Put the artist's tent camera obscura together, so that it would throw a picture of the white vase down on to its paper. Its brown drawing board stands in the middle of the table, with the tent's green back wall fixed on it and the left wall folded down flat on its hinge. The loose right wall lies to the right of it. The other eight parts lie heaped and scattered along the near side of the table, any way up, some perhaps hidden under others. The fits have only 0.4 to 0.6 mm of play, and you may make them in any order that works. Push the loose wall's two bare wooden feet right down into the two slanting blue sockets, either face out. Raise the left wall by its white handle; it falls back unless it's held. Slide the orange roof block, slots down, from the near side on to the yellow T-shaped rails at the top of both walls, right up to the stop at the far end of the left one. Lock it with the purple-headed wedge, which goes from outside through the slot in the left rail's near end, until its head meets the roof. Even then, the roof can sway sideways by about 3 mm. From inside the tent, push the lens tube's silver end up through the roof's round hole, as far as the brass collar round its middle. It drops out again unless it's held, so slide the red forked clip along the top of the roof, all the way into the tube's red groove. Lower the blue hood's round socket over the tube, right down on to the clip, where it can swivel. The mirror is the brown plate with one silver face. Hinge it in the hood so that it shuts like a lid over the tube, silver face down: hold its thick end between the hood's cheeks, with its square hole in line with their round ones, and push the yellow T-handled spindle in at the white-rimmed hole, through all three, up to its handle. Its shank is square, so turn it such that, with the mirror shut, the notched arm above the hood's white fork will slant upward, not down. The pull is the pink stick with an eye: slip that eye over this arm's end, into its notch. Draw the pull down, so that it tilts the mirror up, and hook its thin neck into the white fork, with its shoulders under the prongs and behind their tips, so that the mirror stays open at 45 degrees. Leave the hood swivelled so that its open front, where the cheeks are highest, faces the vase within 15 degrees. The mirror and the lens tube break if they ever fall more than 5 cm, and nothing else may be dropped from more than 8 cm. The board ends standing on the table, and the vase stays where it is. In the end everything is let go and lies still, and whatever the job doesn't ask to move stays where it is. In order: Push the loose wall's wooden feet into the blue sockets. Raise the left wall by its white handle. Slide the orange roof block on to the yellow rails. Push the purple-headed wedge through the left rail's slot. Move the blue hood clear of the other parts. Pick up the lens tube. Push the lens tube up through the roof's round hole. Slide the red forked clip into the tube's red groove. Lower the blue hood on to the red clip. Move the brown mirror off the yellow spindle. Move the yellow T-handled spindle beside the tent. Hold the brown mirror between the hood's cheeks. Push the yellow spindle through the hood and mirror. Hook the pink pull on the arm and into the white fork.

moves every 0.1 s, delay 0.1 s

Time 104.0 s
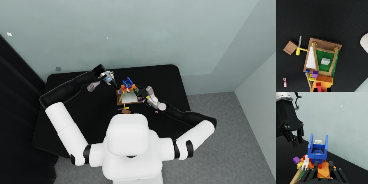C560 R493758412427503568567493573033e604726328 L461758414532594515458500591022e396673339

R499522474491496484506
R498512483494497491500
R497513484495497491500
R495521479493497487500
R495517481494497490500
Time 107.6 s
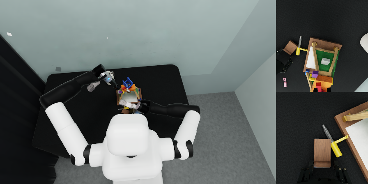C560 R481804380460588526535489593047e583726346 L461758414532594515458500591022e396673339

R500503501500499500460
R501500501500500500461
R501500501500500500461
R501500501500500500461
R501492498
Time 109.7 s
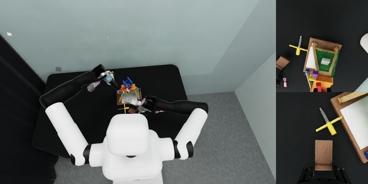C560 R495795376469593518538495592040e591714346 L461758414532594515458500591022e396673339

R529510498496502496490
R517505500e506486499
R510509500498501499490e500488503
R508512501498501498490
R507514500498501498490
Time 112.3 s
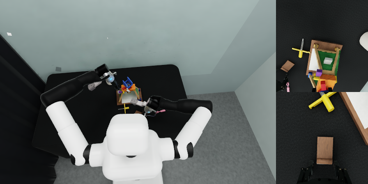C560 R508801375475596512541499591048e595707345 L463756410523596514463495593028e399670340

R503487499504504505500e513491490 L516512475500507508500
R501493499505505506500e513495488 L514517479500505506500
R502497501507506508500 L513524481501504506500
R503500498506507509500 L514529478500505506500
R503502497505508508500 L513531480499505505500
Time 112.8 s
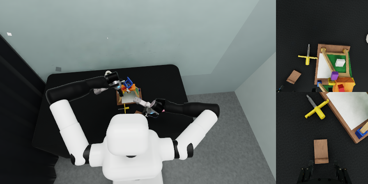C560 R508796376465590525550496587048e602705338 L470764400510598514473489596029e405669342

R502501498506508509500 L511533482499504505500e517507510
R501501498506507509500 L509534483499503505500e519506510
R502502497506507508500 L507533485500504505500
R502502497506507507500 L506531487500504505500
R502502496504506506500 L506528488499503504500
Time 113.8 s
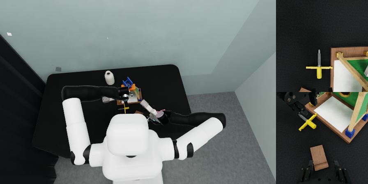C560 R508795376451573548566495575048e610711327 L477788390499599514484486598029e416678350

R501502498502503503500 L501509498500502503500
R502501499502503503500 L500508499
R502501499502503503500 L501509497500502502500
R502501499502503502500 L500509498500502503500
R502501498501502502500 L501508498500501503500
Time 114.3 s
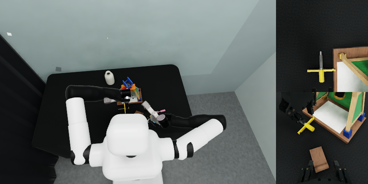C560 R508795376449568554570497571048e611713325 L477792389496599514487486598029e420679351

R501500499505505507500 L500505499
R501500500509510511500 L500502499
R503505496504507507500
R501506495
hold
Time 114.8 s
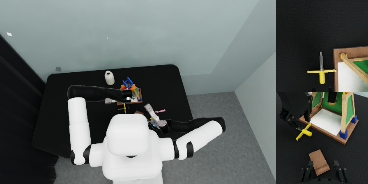C560 R507795376447557563577500564048e611716323 L477793389494599514488485598029e422680352

hold
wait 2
L499511501
L499521502500501499500
L499527502
L498528503
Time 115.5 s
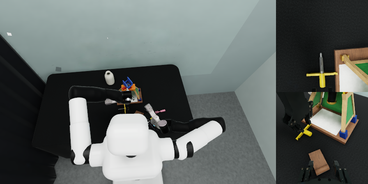C560 R508795376447557563577500564048e611716323 L477798390494599514489485598029e423683352

L499524503e498525502
L499519502e496523501
L501510499499499499472
L501503499500500500472
L501499501500500500483
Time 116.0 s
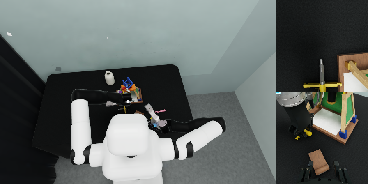C560 R508795376447557563577500564048e611716323 L476807390494599514489485598016e423691353

L501499501500500500486
L501499500500500500486
L501500500500500499486
L499495498
L497490496
L494483494
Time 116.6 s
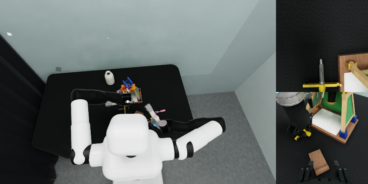C560 R508795376447557563577500564048e611716323 L476806390494599514489486598015e421690353

L492479493
L490474491
L489471489
L494481494
L498492499
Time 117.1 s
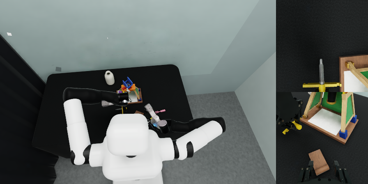C560 R508795376447557563577500564048e611716323 L472796385494599514489486598015e414683350

hold
hold
hold
L497492498501493497490
L494485496501487494490
L488486492500485492490
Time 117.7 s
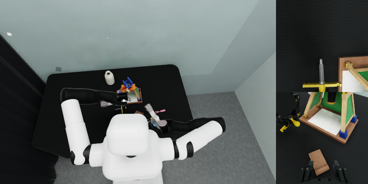C560 R508795376447557563577500564048e611716323 L471793385495599515485485598015e412682349

L483488490499484492490e469492485
L480501487499484492490e472495485
L478511491500485493490
L481520489498488494490
L487522491498490495490
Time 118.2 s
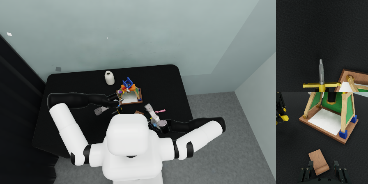C560 R508795376447557563577500564048e611716323 L463792380506599515455489589015e396684342

L494514494497471494490
L497506496495452493490
L501501499495445492490
L500501499495444492490
L500501499495445492490
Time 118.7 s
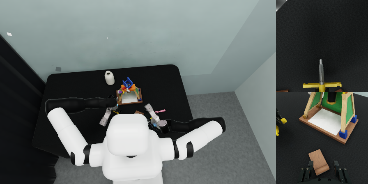C560 R508795376447557563577500564048e611716323 L460796379508599514408502538015e390693338

L500501499495446492490e493524493
L501501498495446492490e494525494
L502502497494445491490
L501502498495446491490
L500501499495446492490
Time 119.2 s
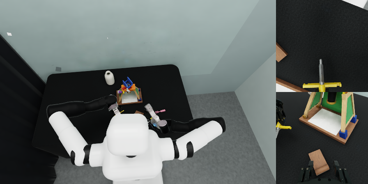C560 R508795376447557563577500564048e611716323 L460796379508599514420515442015e388703336

L501502498494446492490
L502501499495446491490
L502501499495446491490
L495502499494445492490
L501503498496468495490
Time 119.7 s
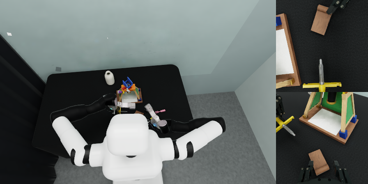C560 R508795376447557563577500564048e611716323 L460796378509598515499515401015e388715333

L495500503497457497490e505461517
L490499505495440497490e502483507
L484507502494445497490e499491502
L478515497493451499490
L475521495493460501490
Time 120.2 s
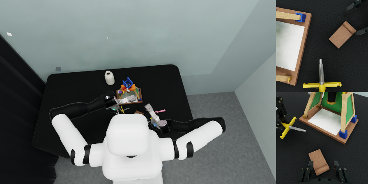C560 R508795376447557563577500564048e611716323 L465796379517597516543508410015e389710335

L477524492493471501490e498488501
L484522491495483500490e500476508
L485512503500494503490
L496506502
L498507500
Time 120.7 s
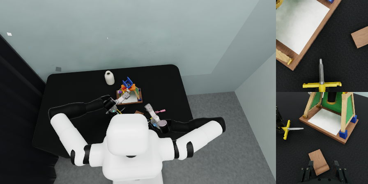C560 R508795376447557563577500564048e611716323 L459804377513598515570502428015e388708335

L499508499e504492505
L499509499e505490506
L498507500
L499505500
L500503500
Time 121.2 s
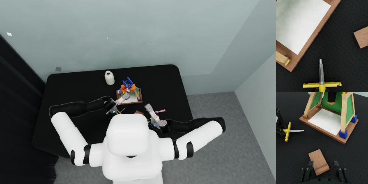C560 R508795376447557563577500564048e611716323 L459807377513598515570502429015e390706337

hold
hold
hold
hold
hold
hold
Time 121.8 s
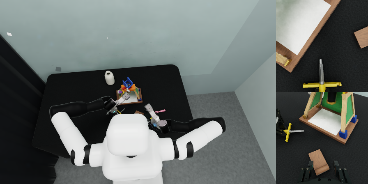C560 R508795376447557563577500564048e611716323 L459808377513598515570502429015e390706337

hold
L500499500500500500514
L500498500500500500509
L499486499500500500507
L497474497
L497470500503499498500e489477494
L497472500505498496500e487477491
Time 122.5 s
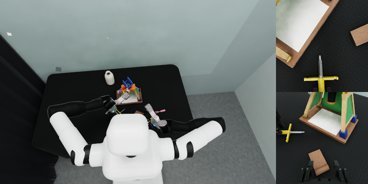C560 R508795376447557563577500564048e611716323 L459803376512598514570501428023e389704336

R499500500495497494506 L497483501508496494500
R498500500491493489506 L498493501512495491500
R492493505492491488505 L498500499512495490500
R490493507492492488500 L498502495511494489500
R487493507491491488500 L499501497512494489500
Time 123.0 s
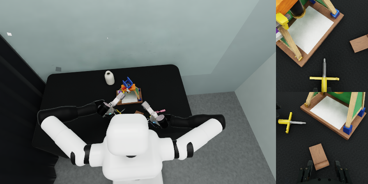C560 R508797375453573550571497570053e609713327 L459796378525591534575504434023e379701326

R487494509491491487500 L499501495511494489500
R487493510492491487500 L499501496511494489500
R486493510492491488500 L498502496511494490500
R490495508496495493500 L497503495506496494500
R491495508496496494500 L498503496505497495500
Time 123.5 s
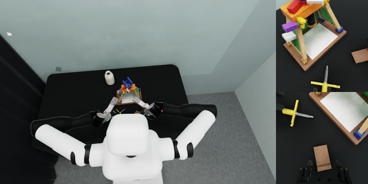C560 R503796377465589531559495581054e599709340 L459795378536575555582503443023e372705315

R494499503494495492500 L499500500508497494500
R491496507495494492500 L498502497507496494500
R492497505493494491500 L498503497507495492500
R492496506492493490500 L499502498509495491500
R493496507495495492500 L497504497506496494500
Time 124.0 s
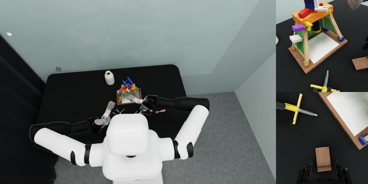C560 R500796378478596516551497586054e589706349 L459794378541560568586501448023e370708310

R494497505495494491500 L497504496502498498500
R496499502492492488500e463475520 L498502499
R496498503495495493500e473478514
R501497507500498497500
R502500502
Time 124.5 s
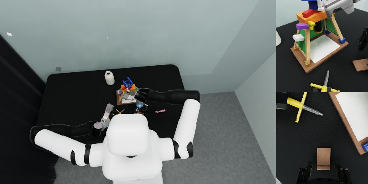C560 R498795379490599505542500591054e576699356 L459795377541556572587500450023e370710309

hold
hold
hold
R499510501
R497521501
R497528499
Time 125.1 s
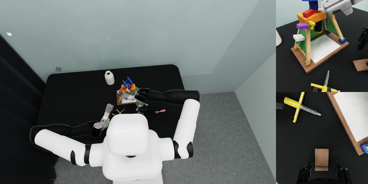C560 R498797380491599505542499591054e575699356 L459795377541556572587500450023e370710309

R497529498500500500500e485500505
R498524499e485495506
R500518501
R500509502500500499460
R499504498500500500460
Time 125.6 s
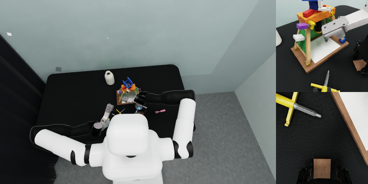C560 R497808381491599506542499591048e570701358 L459795377541556572587500450023e370710309

R499501499500500500460
R499501499500500500461
R500501499500500500461
R500501499500500500461
R500492499
R500484499
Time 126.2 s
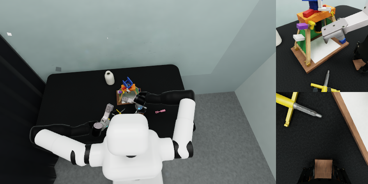C560 R497808380491599506542499591040e570701358 L459795377541556572587500450023e370710309

R499469501e502473500
R499460502e502465499
R500472505
R501490503
hold
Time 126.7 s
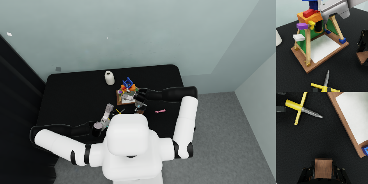C560 R497796380491599506542499591040e571692358 L459795377541556572587500450023e370710308

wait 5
R498490504504502506490 L496501497497505502506
R496480508508504511490 L493502493495511504506
R495471512509504512490 L487502493496511505505
R494467513507504510490 L485503493497510504500
R494470513506503508490 L487503493497507503500
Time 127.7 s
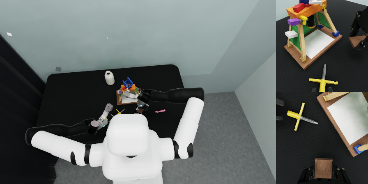C560 R496790383480597514546496589040e579690355 L457797374547562563580500440028e368706306

R493469514506503507490 L489502496497506503500
R493468515506503507490 L493501496496508503500
R492465517506502507490 L492501497496508504500
R492466517505502507490 L494499500499505503500
R491465518505503507490 L497499501
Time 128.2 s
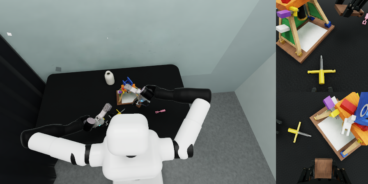C560 R492773390468591526552494585040e586685351 L453798370552569551570500429029e366703302

R491465518505503507490 L499500500
R491465519506502507490 L500499500
R491466519506502507490 L500499501
R492467520506503507490
R491467520505503507490
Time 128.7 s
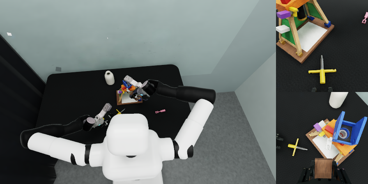C560 R488758398460585534555493583040e588682348 L452798371552569551570501428029e366702302

R491467521505503507490e503503499
R491467522506503508490e503504499
R491469523507504509490
R490470524507504509490
R490471523507504509490
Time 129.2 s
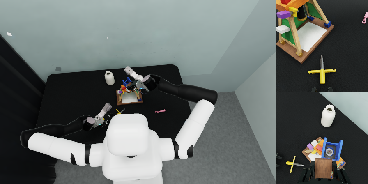C560 R483741409451574545561493579040e590682348 L452798371552569550569501428029e366702302

R490476523508504510490
R490482521508504510490
R493488517506504509490
R495497515507504511490
R496504513509504512490
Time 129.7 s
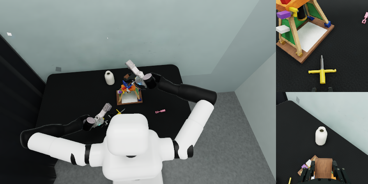C560 R478731420442558558568494573040e590685348 L452798371552569550569501428029e366702302

R498510505505503508490
R498511500501502503490
R499508500e500511501
R499509500501500501490e501511501
R498508499
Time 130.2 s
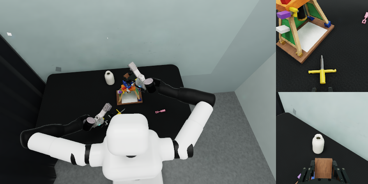C560 R478734422440548564572496570040e591691348 L452798371552569550569501428029e366702302

R499508500
R499508499
R499505499
R499502500
hold
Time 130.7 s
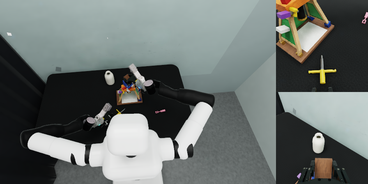C560 R478737422440547564572496570040e591693348 L452798371552569550569501428029e366703302

hold
L505507504504499495500
L510513509509499490500
L513522508507500491500
L515524509504500493500
L515519510503500497500
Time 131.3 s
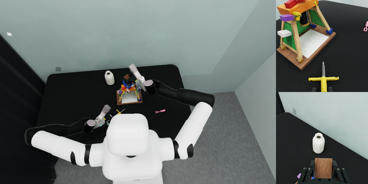C560 R478737422440547564572496570040e591693348 L456802375558557558570500429029e369707306

L513515509
L509507504500501500471
L504502501500500499471
L501501499500500499482
L501501499500500500486
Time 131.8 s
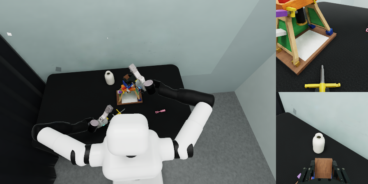C560 R478737422440547564571496570040e591693348 L460807379559555559570500429015e372711312

L501501499500500500486
L501501499500500500486
L501492499
L500483499
L500469501
L500460502
